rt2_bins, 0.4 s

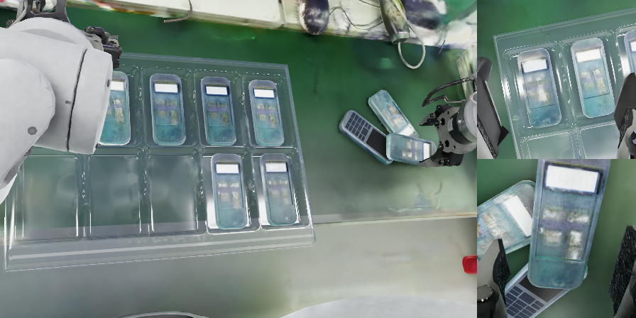R 382 -450 61, 11 -23 -97, -99 -3 -10, 73. L 464 182 206, 67 -12 -73, -18 -98 0, 77. Camera 146 190 704, 29 -35 -89, -11 -94 33

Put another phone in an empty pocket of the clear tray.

0 128 129 110 169 119 106 98 128 128 128 128 128 128 95
